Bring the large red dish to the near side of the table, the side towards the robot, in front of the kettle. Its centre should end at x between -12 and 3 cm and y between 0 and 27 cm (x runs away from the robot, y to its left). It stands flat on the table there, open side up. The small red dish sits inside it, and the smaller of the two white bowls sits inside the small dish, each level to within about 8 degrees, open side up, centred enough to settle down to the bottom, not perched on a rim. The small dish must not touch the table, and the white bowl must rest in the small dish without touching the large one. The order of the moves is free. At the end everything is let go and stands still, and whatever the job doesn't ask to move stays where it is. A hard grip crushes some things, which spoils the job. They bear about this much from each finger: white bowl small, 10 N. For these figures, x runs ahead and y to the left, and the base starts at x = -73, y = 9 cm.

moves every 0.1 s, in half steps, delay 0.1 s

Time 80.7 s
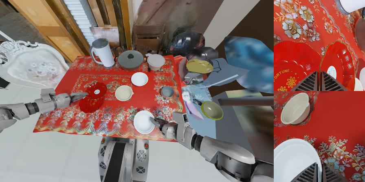C562 R520637271444570545582552521007e573579158 L400630315543568559562430536003e337578185 E500530

L458504460496506504497
L471508465496506504497e476454480
L478506474e479452486
L476506480498502502497
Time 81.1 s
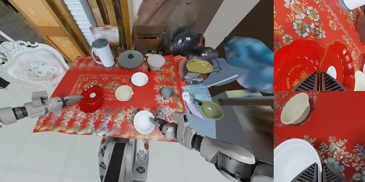C562 R520637271444570545582552521007e573579158 L394629308544569557565431533003e331570180 E500530

L482504482498502502497
L484504483
L491504485498502500497e493476495
L493506487e494476499
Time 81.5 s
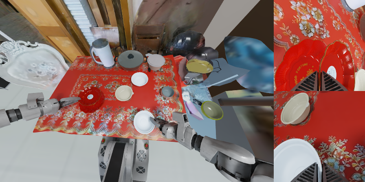C562 R520637271444570545582552521007e573579158 L390629305544570556566432533003e329565178 E500530

L489506491498502502497
L489504491
L491500491
L493502493
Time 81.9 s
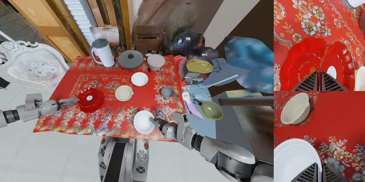C562 R520637271444570545582552521007e573579158 L389629303544571555567433532003e328562177 E500530

L497506494
hold
hold
hold
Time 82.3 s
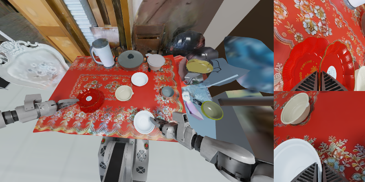C562 R520637271444570545582552521007e573579158 L388630302545571555567433533003e328562176 E500530

hold
L498522500498502500497
L498542500
L498528502
L500524500
L498532500
